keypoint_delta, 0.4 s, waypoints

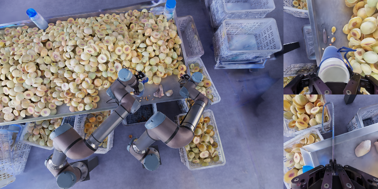R 383 1291 336, -1 100 -2, -99 0 16, 6. L -25 1119 308, 26 97 2, -6 0 100, 83. Camera 1354, 0 98 22, 100 0 0

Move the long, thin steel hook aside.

R500505500495500501507500499 L478482486509501453489501533
